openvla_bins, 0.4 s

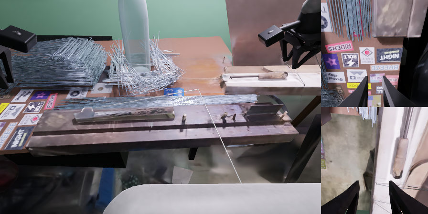R 379 -132 457, 17 68 72, -6 -72 69, 39. L -345 -57 352, 1 69 73, 7 72 -69, 18. Base. Camera 369, 0 -70 -72

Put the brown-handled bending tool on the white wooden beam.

done
